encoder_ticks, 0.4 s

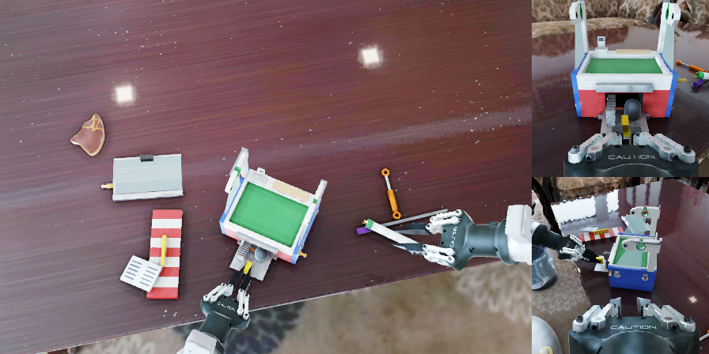R joints -52 5 -2 107 51 -6 -39, 401 -231 178, 33 69 -65, 90 -44 0, 23. L joints 68 -57 6 -104 -22 10 -6, 430 27 27, 75 -51 -43, -56 -83 0, 9. Camera 183 38 1148, 35 -7 -93, -19 -98 0
1451,2104,2020,3270,2628,1977,1601,23,2825,1404,2122,865,1795,2162,1982,9

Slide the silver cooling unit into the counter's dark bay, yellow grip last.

1451,2104,2020,3270,2628,1977,1601,23,2784,1371,2133,895,1799,2184,1985,6
